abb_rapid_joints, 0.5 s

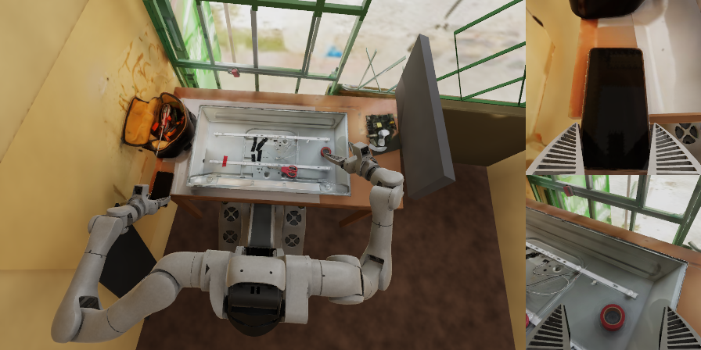R joints -93 -32 24 -130 -2 -69 60, 529 -317 155, 67 36 -65, 48 -88 1, 115. L joints 153 49 -54 -128 -67 56 0, 293 489 18, 46 -1 -89, -5 -100 -1, 86. Camera 17 -11 1236, 33 2 -95, 6 -100 0
T_ROB_R: MoveAbsJ [-92.8,-32.5,23.6,-130.0,-2.0,-69.4,59.7], vmax, fine, tool0;
T_ROB_R: g_MoveTo 114.7;
T_ROB_L: MoveAbsJ [153.3,49.2,-53.7,-127.8,-66.6,55.9,0.1], vmax, fine, tool0;
T_ROB_L: g_MoveTo 86.4;

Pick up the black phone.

T_ROB_R: MoveAbsJ [-93.1,-33.3,23.9,-130.1,0.6,-69.5,57.9], vmax, fine, tool0;
T_ROB_R: g_MoveTo 116.1;
T_ROB_L: MoveAbsJ [153.1,49.2,-53.7,-127.8,-66.6,56.0,-0.4], vmax, fine, tool0;
T_ROB_L: g_MoveTo 78.5;
